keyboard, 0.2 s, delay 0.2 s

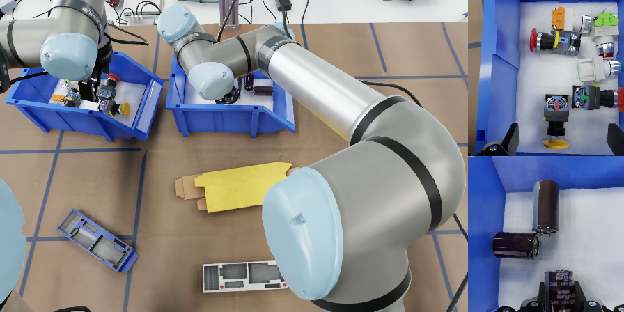R -5 720 548, 35 93 15, 0 16 -99, 29. L -336 632 502, -26 96 4, 14 0 99, 88. Camera 771, 0 90 44, 100 0 0

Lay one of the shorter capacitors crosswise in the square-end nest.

R> r12 s1 x16
